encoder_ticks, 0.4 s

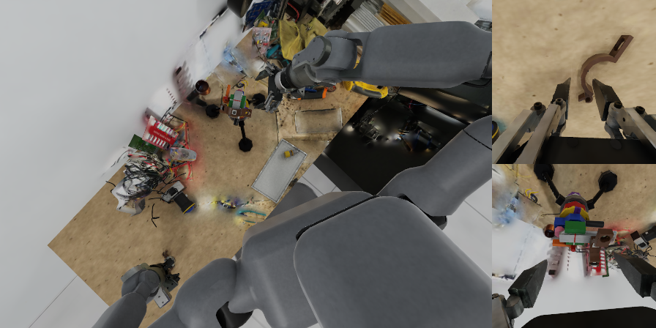R joints -95 -51 60 117 -76 25 14, 447 -56 327, 27 46 -84, -91 42 -7, 88. L joints 40 26 63 -125 75 -16 13, 43 471 42, -1 0 -100, -28 96 0, 30. Camera 172 95 1094, 11 -5 -99, -39 -92 0
969,1464,2730,3380,1187,2330,2206,88,2507,2338,2765,625,2898,1867,2195,30

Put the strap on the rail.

969,1464,2730,3380,1187,2330,2206,88,2508,2310,2772,643,2897,1876,2206,31
